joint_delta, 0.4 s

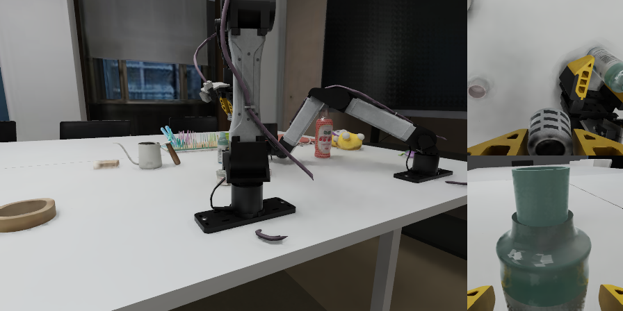R joints 38 154 94 58 -40 -1, 429 170 43, 20 98 -2, 98 -20 -1, 65. L joints -21 91 87 -75 0 -116, 302 193 189, 20 -8 -98, 98 9 19, 26. Camera -404 538 219, 88 -43 -21, -44 -90 0

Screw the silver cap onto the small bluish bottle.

R500500500499500500490 L500500500500500500490
